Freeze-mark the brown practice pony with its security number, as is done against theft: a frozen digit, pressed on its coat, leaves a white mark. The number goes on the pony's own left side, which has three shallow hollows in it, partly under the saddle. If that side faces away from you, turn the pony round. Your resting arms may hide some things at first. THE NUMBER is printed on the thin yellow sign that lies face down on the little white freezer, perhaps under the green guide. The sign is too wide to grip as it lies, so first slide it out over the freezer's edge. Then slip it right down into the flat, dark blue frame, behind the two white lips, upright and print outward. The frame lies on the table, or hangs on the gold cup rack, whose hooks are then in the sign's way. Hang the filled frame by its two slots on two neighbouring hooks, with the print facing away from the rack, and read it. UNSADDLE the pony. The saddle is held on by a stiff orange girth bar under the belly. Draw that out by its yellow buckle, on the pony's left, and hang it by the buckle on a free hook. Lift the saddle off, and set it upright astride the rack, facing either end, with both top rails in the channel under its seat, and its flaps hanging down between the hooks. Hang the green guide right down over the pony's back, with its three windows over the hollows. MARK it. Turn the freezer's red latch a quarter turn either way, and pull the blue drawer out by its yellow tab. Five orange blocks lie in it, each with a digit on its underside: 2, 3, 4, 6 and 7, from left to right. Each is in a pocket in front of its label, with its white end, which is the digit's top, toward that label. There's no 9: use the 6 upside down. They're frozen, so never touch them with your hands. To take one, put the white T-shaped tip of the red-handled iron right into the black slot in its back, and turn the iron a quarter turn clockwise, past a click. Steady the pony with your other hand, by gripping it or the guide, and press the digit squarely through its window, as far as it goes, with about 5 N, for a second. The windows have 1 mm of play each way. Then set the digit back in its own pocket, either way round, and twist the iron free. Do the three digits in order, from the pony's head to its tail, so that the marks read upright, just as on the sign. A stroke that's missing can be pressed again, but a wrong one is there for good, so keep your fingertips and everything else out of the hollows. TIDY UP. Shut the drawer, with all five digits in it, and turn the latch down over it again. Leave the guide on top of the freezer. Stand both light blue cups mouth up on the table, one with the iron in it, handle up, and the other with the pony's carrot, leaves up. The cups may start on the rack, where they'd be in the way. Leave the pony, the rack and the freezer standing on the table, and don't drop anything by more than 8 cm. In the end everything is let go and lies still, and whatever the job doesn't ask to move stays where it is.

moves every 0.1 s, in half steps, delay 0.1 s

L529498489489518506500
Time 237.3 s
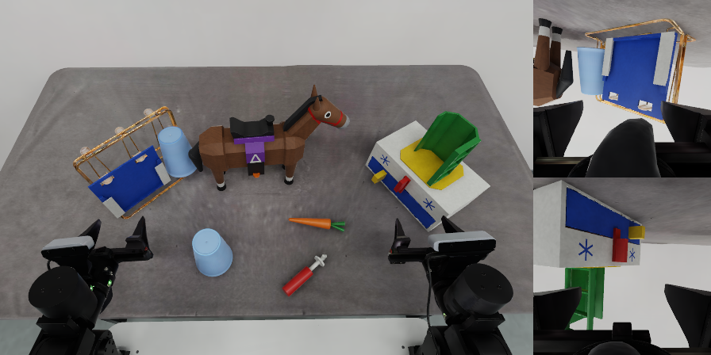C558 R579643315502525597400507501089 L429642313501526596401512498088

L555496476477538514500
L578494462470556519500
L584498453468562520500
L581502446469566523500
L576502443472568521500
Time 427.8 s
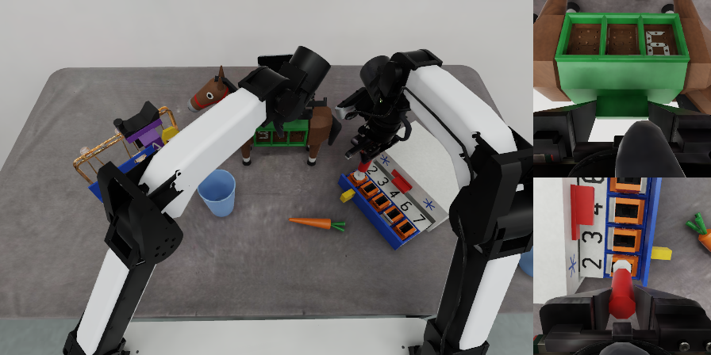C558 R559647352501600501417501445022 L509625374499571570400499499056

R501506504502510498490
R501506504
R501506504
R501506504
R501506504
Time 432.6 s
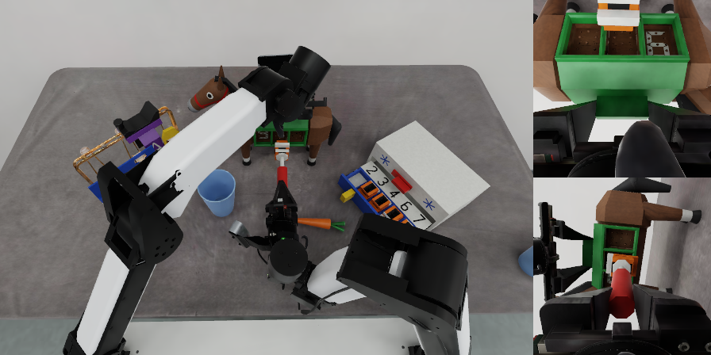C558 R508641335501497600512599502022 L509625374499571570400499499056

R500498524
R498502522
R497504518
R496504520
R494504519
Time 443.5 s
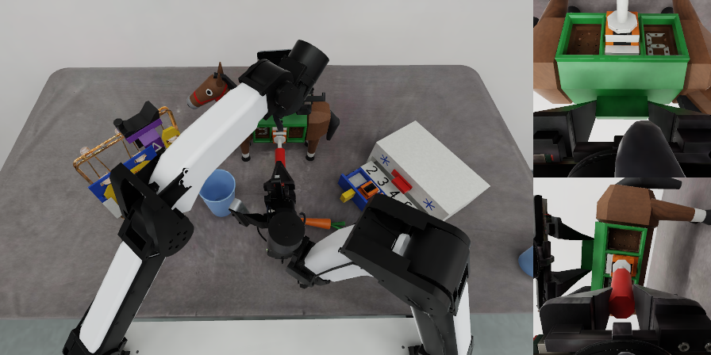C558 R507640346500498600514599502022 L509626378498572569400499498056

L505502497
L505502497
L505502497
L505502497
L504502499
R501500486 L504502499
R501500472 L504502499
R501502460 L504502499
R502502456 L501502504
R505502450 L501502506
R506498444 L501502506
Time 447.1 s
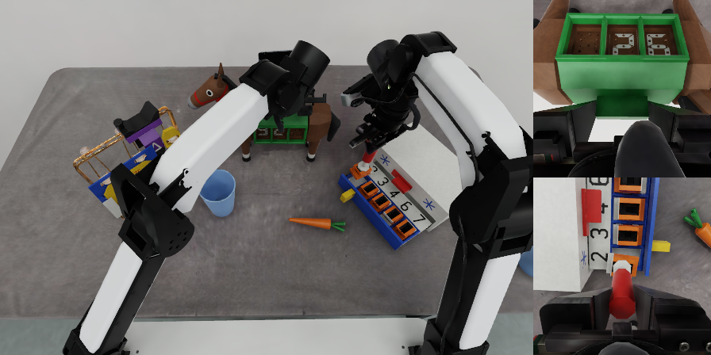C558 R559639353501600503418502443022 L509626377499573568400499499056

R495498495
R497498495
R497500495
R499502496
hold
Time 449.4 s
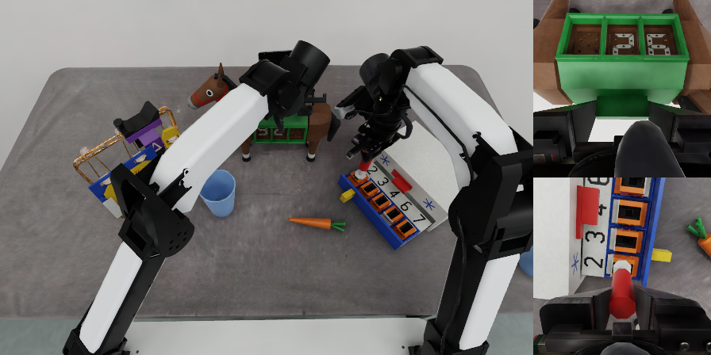C558 R559646352502600501422502437022 L509626377499573568400499499056

R502512502
R502510502
R502508502
R502508502
R502508502498474500490
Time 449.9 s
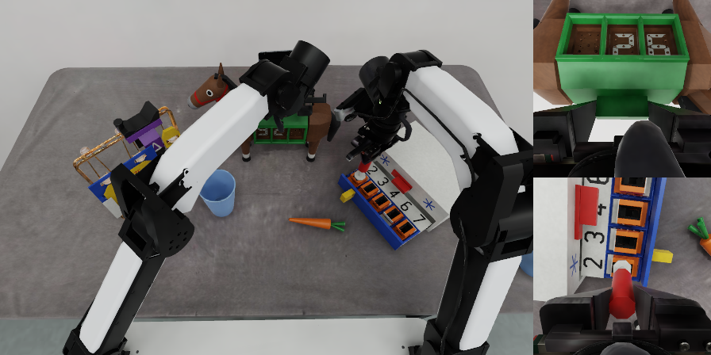C558 R559647352502600502422503437022 L509626377499573568400499499056

R502508502498450500490
R502508500498422500490
R504508501498406498490
R502508500498398498490
R502508500498396498490
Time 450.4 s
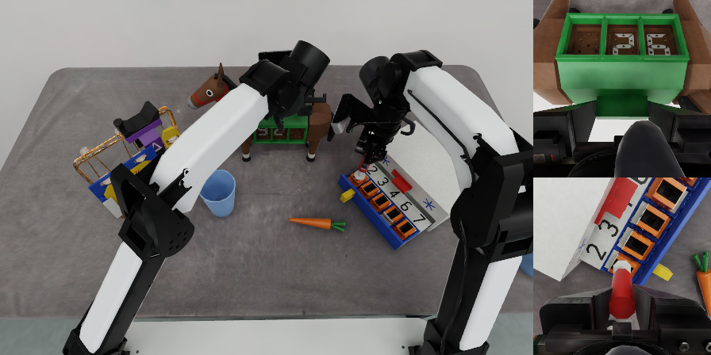C558 R557647352501600502468503405022 L509626377499573568400499499056

R504508501498394498490
R504506501498394498490
R502506500498394498490
R502506500498394498490
R502506500498432500490
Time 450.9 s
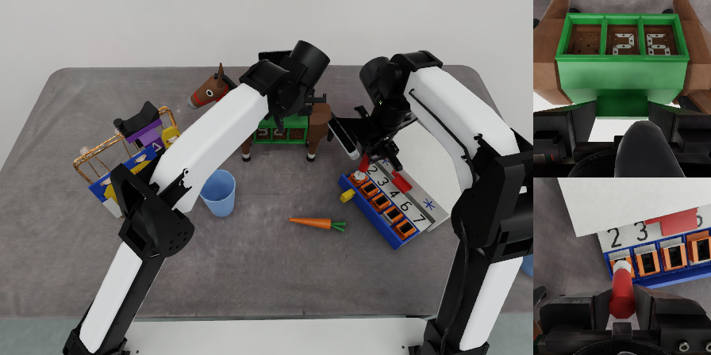C558 R556647351500600502547502412022 L509626377499573568400499499056

R502506500498468500490
R502506500500492500490
R502506500
R502506500
R502506500
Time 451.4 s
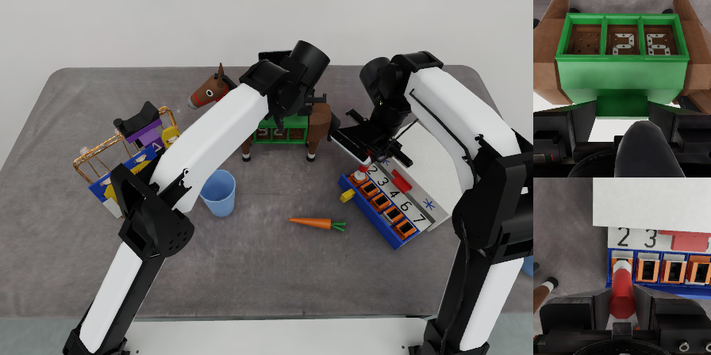C558 R556647350500600502559502419022 L509626377499573568400499499056

R502506500
R502506500
R502506500
R500506500
R502492500498502500490
R502478500498504500490
R502462500500506500490
R502448498502506500490
R510458481500506500490
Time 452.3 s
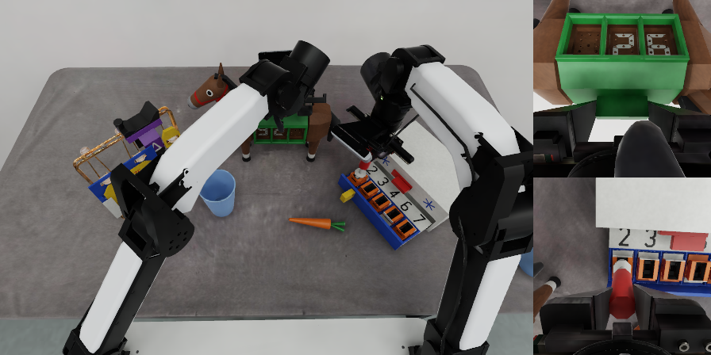C558 R556643351500600503557502418022 L509626377499573568400499499056

R516474468498506502490
R517482464498506502490
R511486476
R506492481
R504496480
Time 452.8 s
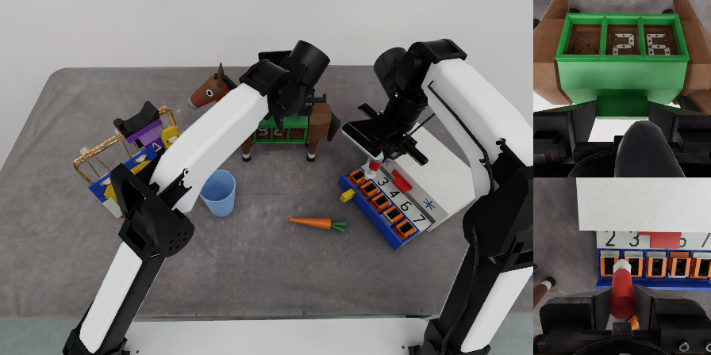C558 R560640347501600502555501417022 L509626377499573568400499499056

R505496483
R505494485
R505494485502502502490
R503494482
R502494488
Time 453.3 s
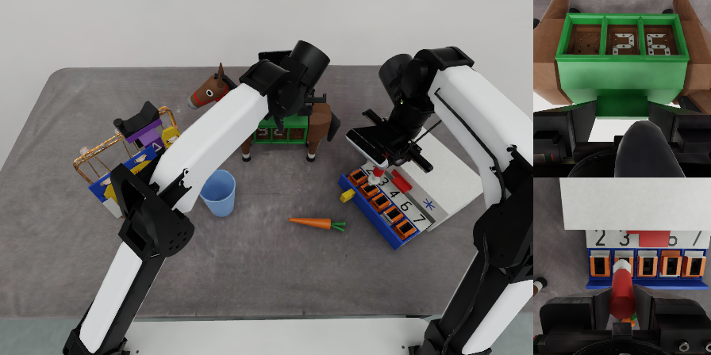C558 R562640343501600501554501416022 L509626377499573568400499499056

R499494494
R497494495
R497494495
R497492495
R496494497
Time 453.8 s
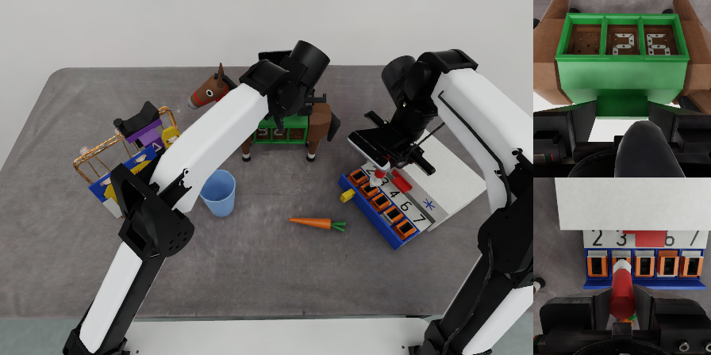C558 R562640342500600502554502416022 L509626377499573568400499499056

R496496497
R498498498
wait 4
R498504502500502502490
R497510504
R497514506500502502490
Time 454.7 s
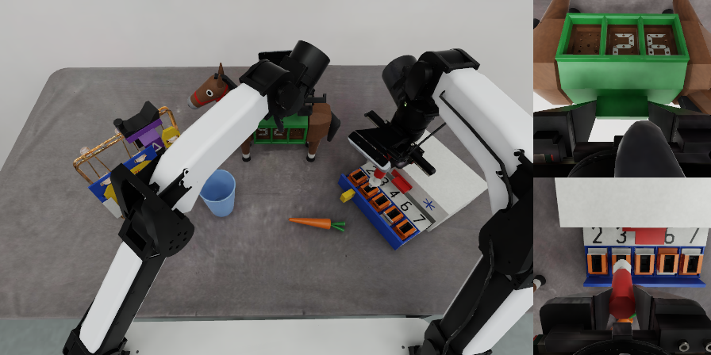C558 R561640342499600502554502416022 L509626377499573568400499499056

R499518504
R500520502
R500520502
R500520502
R500520502
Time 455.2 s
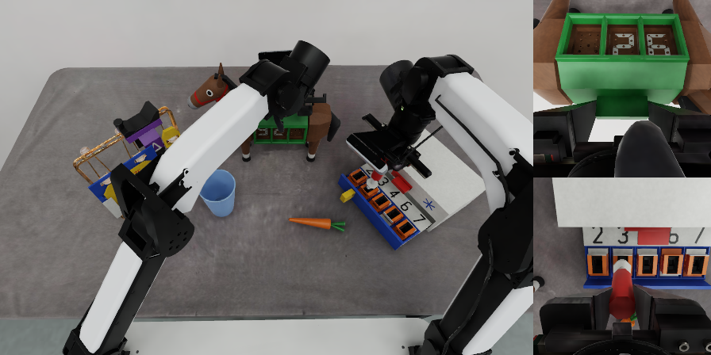C558 R561643342499600502554502416022 L509626377499573568400499499056

R500518502
R500518502
R500520502
R502518502
R502512502
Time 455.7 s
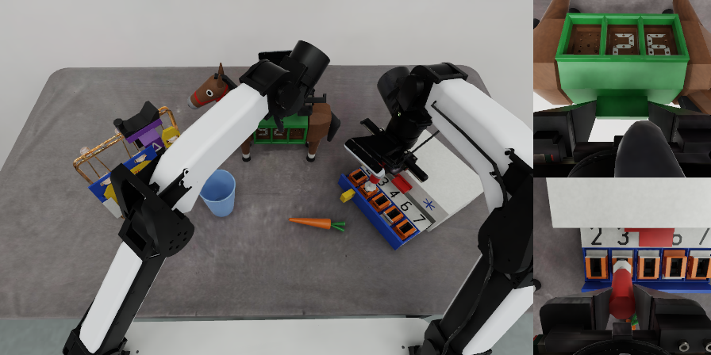C558 R561647342499600502554502416022 L509626377499573568400499499056

R500508502
R500506502500530502490
R500506502500558502490
R502504502500588502490
R502504502500604502490
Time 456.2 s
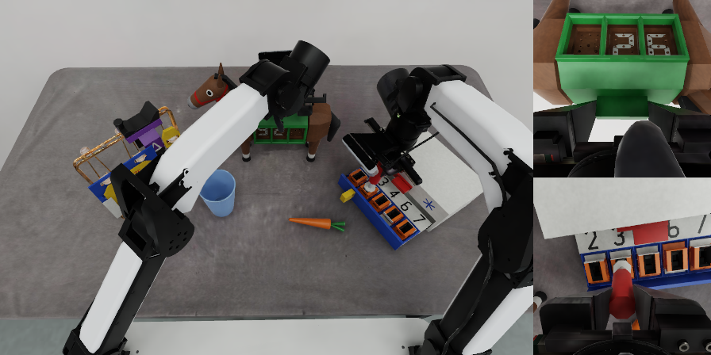C558 R561647343498600502534502406022 L509626377499573568400499499056

R501504504500612502490
R501504504500616502490
R501504504500616502490
R501504504500616500490
R501504504500616500490
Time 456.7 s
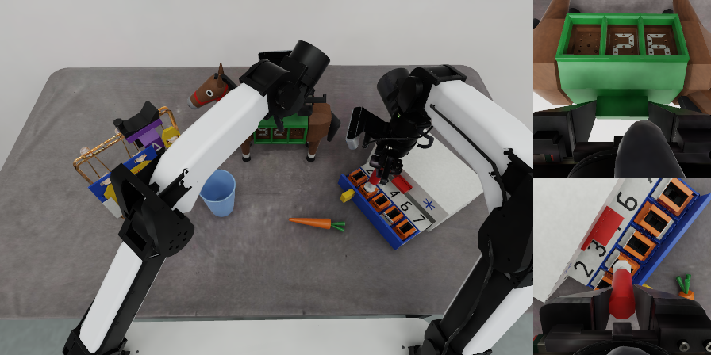C558 R563647344499600502445501416022 L509626377499573568400499499056

R501504504500616500490
R501504504502576498490
R501504506502536498490
R501504504502510498490
R501504504
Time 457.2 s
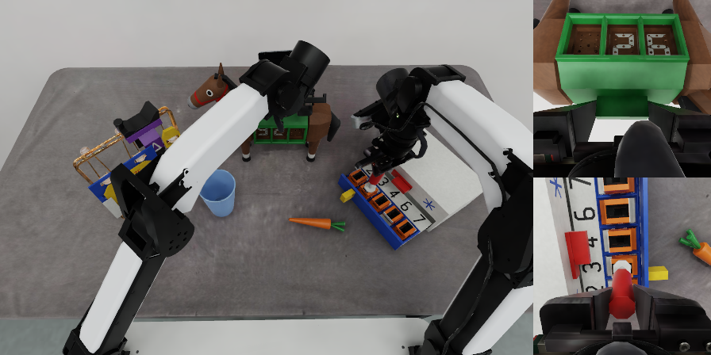C558 R564647343501600502412501452022 L509626377499573568400499499056

R501504504
R501504504
R501504504
R501504504
R501504504
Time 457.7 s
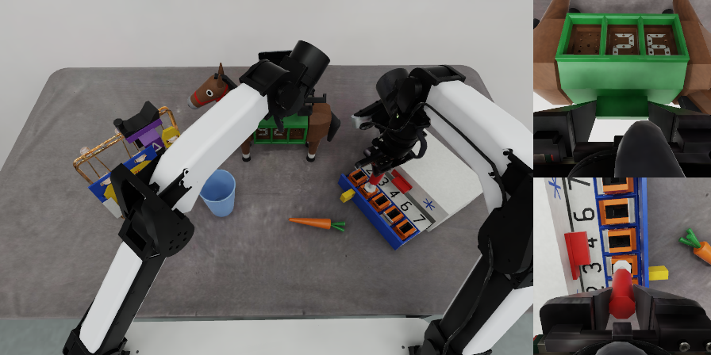C558 R564647343501600502412502453022 L509626377499573568400499499056

R501502504
R502486502500498500490
R502470502500494500490
R502454500500494500490
R503444496
R501440492504494501490
R500436490508492501490
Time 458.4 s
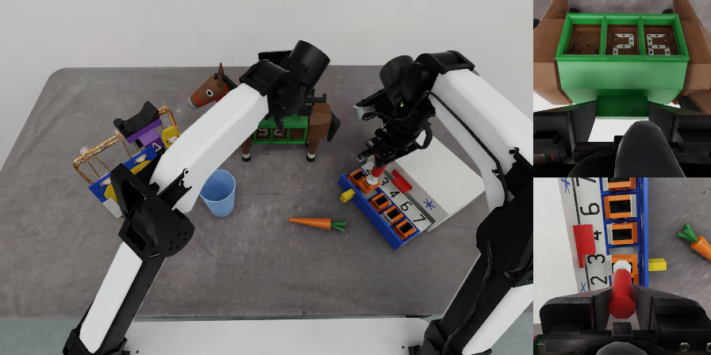C558 R564640345501600504412502452022 L509626377499573568400499499056

R486442489531482506490
R472452489551472510490
R450472493561462509490
R439488501566456506490
R427508501565452500490
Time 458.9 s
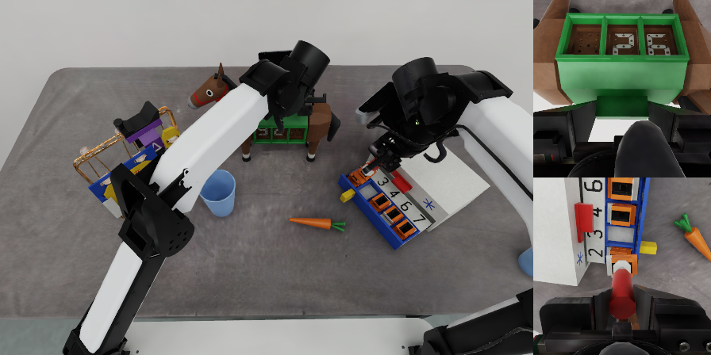C558 R556632340492593536424518437022 L509626377499573568400499499056

R422516502566450496490
R416526503565450490490
R414530502566452484490
R416526505567456478490
R420520503568462474490
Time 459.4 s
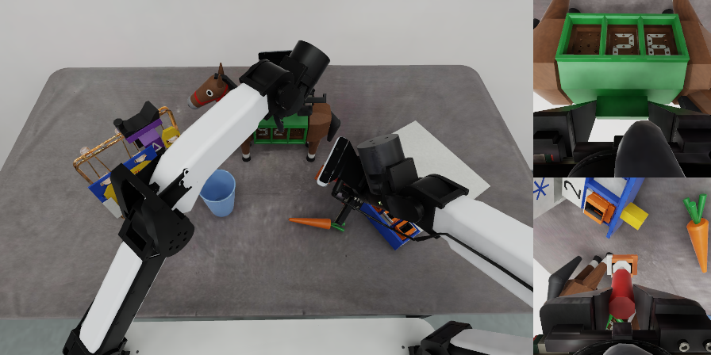C558 R536643337478571567456555429022 L509626377499573568400499499056

R428506505569468470490
R434496504569474470490
R448480508569484468490
R455468510569492468490
R467456512567504468490
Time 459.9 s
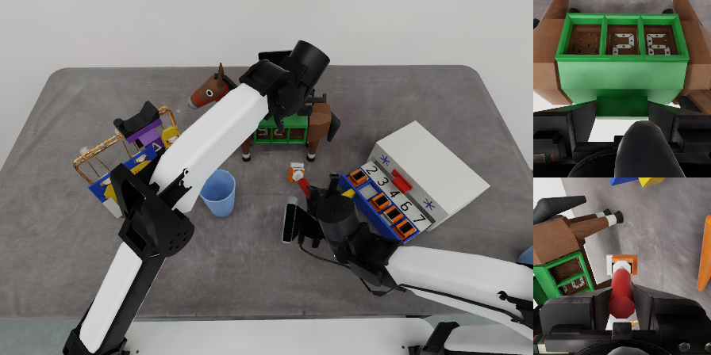C558 R521648335476543587487587453022 L509626377499573568400499499056

R475450512565512469490
R488450510558522472490
R497454507551526477490
R502462509537526485490
R505466507528524491490
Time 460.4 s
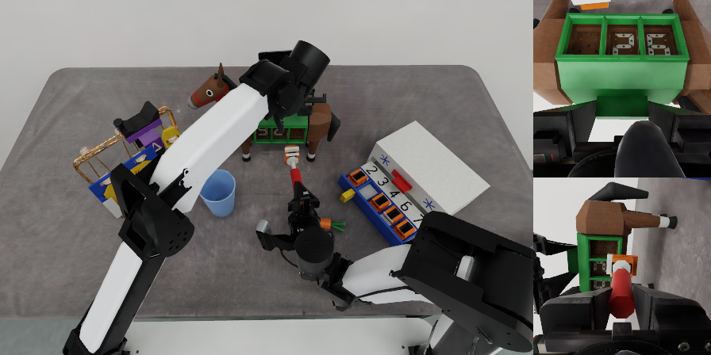C558 R516643335491508599510599492022 L509626377499573568400499499056

R505476505517516497490
R504482503508508500490
R502486502
R500490502
R500490502
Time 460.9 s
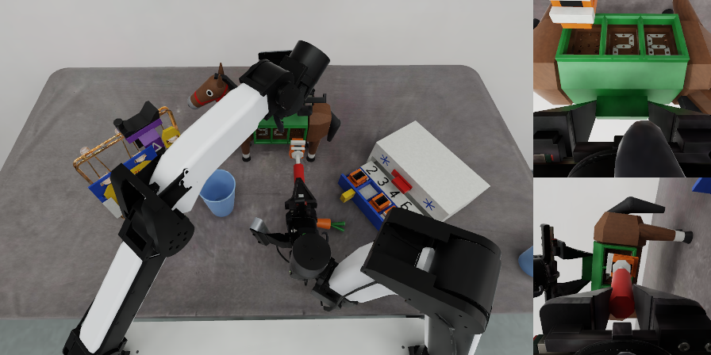C558 R517641336500500600513599500022 L509626377499573568400499499056

R500490502
R500492502
R500496502
hold
hold
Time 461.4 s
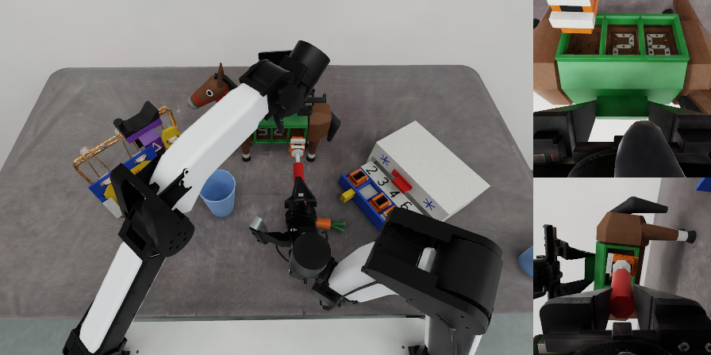C558 R517640336500499600512599501022 L509626377499573568400499499056

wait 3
R500502508502500498490
R500504520503500496490
R500504524
R496502522
R494500519
R494502519
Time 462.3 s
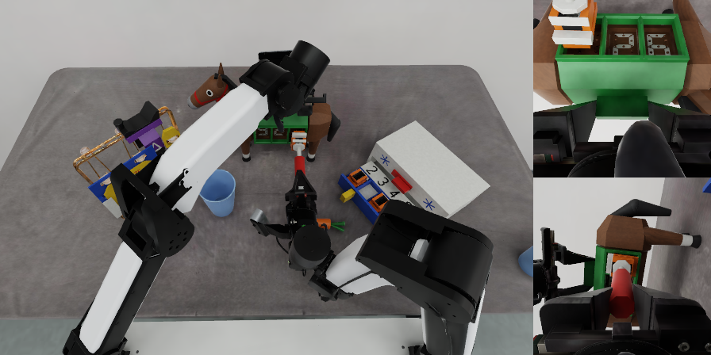C558 R518640341501497600513599503022 L509626377499573568400499499056

R496506520
R496506520
R496506520
R496504520
R497504516
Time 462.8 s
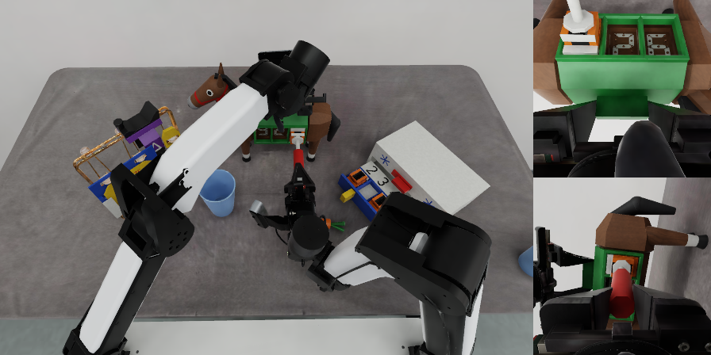C558 R517639345501497600513599503022 L509626377499573569400499499056

R496506509
R497506507 L501502496
R497506506 L501502494
R497506506 L503502494
R497506506 L503502494
R497506504 L503502496
R497506504 L503502496
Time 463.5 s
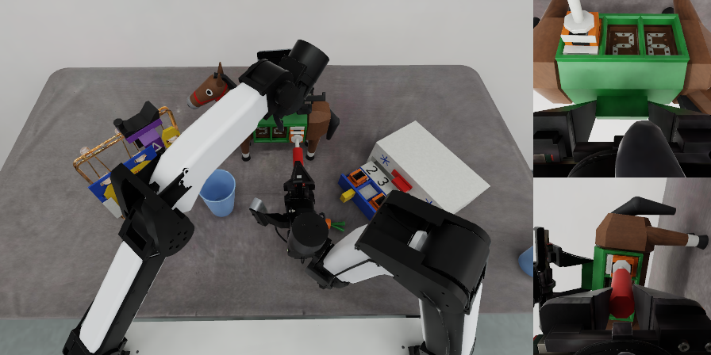C558 R517639346501497600513599503022 L509626378498572569400499498056

R497506504 L503502496
R497506504 L503502496
R497506504 L503502496
R497506504 L503502496
R497506504 L503502496
R498506502 L503502496
R498506502 L503502496
R498506502 L503502496
R497504504 L503502496
R498504502 L503502496
R498506502 L503502496
R498506502 L503502496
R500500500500500500490 L503502496
L503502496
L503502496
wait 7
R501500486
R499502471
R501502462
R502500458 L497502507
R501502451 L494502511
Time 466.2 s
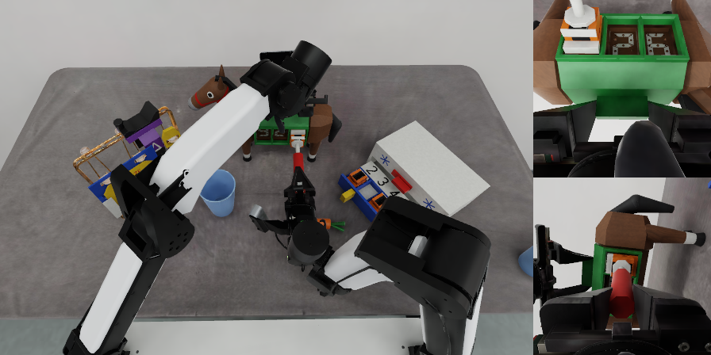C558 R517640341501497600513599503022 L510626376499573568400498500056

R502502445 L494500509
R526490458497506504490 L494500509
R548480472493512505490 L495500507
R580476499486518510490 L495500507
R597482516479520512490 L495500505
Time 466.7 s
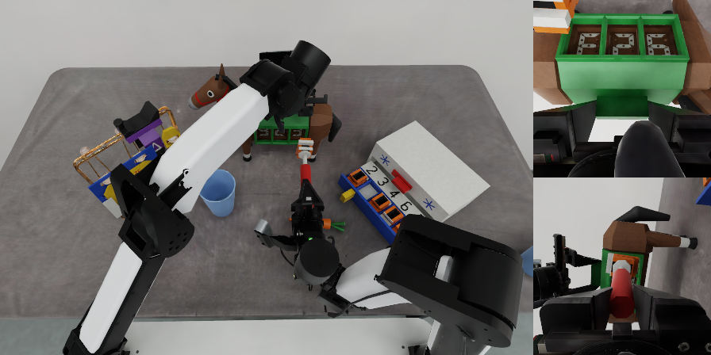C558 R522636333504499600511599501022 L510626376499573568400499500056

R595492524475518516490 L495498505
R579504521473514515490 L495498503
R562514516466510518490 L496498501
R552512516465510522490 L496498501
R544512514461510525490 L496498501
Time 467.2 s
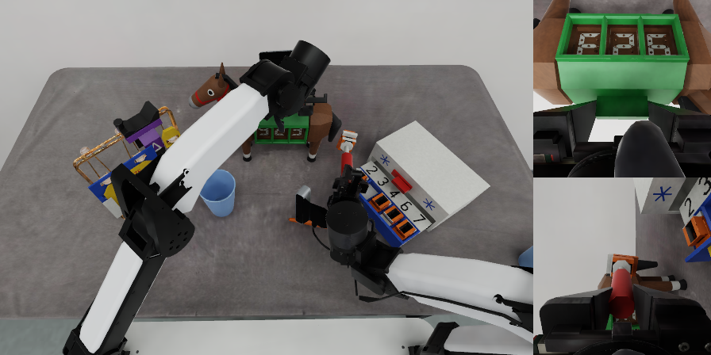C558 R543633339517519597496598481022 L510626377500573568400499500056

R540514514459510525490
R537512511452514528490
R533512508447516531490
R535510500443522534490
R534510494439526533490
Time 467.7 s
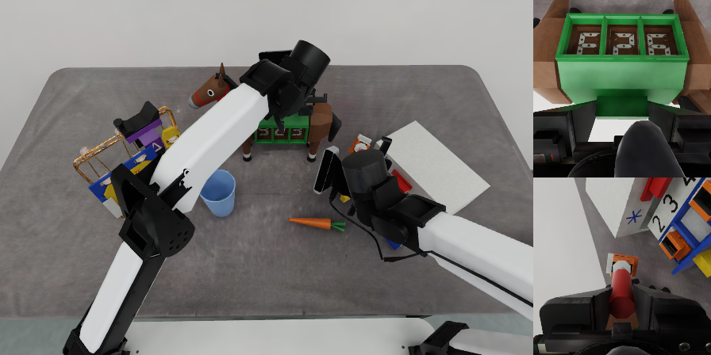C558 R552634345518555582471582451022 L510626377500573568400500500056

R532508490437532533490
R531506485437534533490
R530508481437536533490
R526508478437538531490
R518510479440536529490
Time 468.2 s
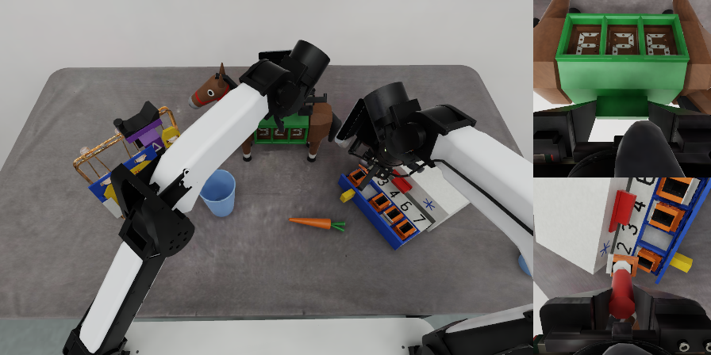C558 R562636346514592538435537434022 L510626377499573568400499500056

R514512480440534527490
R503512482451526521490
R499512482460520517490
R495506483476510510490
R497502485487502504490
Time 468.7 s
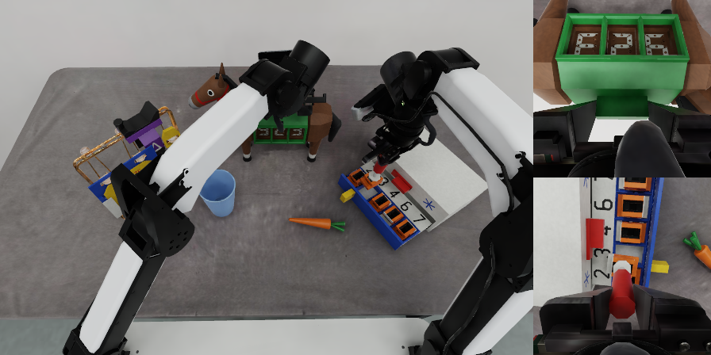C558 R564639345502600504418504442022 L509626377499573568400499499056

R496498489
R496498491
R496500491
R496500491
R497500493
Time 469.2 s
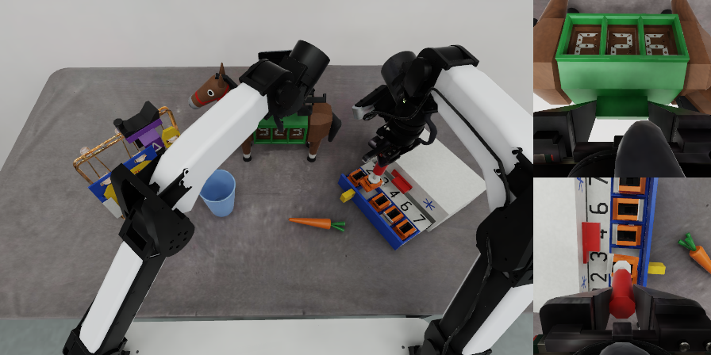C558 R564639344502600503418503442022 L509626377499573568400499499056

hold
hold
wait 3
R500506500500496500490
R500512502500492500490
R500512502498492500490
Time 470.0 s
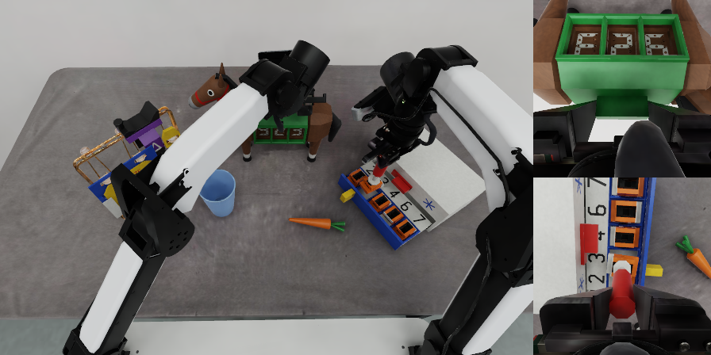C558 R564639344502600502419503441022 L509626377499573568400499499056

R502514502500492500490
R502516500500492500490
R502514500
R502514502
R500514500
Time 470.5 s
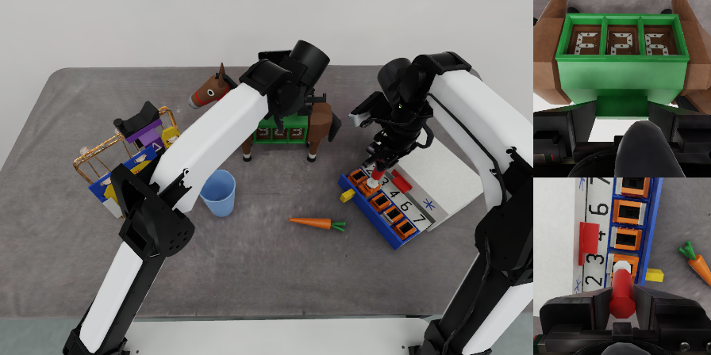C558 R564643344502600501423502437022 L509626377499573568400499499056

R500512500
R502512500
R500514502
R500514500
R502514500
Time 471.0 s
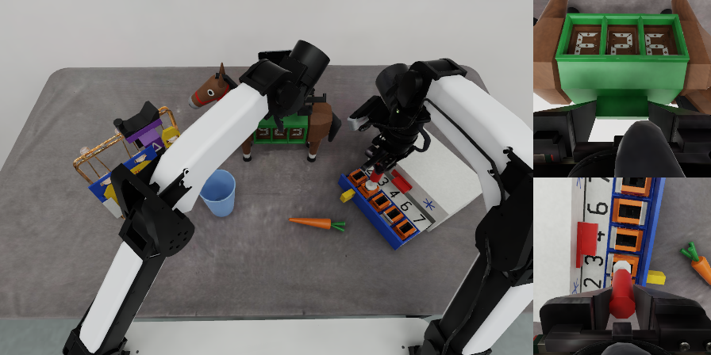C558 R564645344502600501423502437022 L509626377499573568400499499056

R502516500
R502512500
R500508500
R500506502
R502506500500476498490
